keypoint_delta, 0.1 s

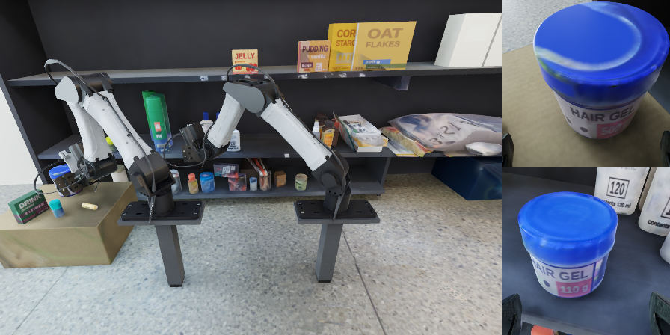R -208 420 958, -19 33 92, 97 -8 23, 85. L -646 480 802, -79 48 39, 45 1 89, 98. Camera 439, 0 46 89, 100 0 0

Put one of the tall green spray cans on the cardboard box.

R506469477496497496485502500 L537469500520490520494493525
